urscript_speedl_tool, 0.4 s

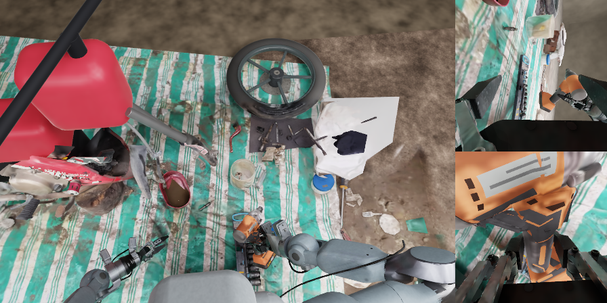R 83 1298 249, -45 86 25, 81 27 52, 39. L -268 1311 254, 76 32 57, 29 -95 14, 101. Camera 1485, -2 90 44, 100 2 0

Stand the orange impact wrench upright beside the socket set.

speedl(in_tool([0.046, -0.135, 0.081, 0.56, 0.67, -0.58]), a=5) # right
rq_move(255) # right
speedl(in_tool([0.000, 0.000, 0.000, 0.00, 0.00, 0.00]), a=5) # left
rq_move(0) # left
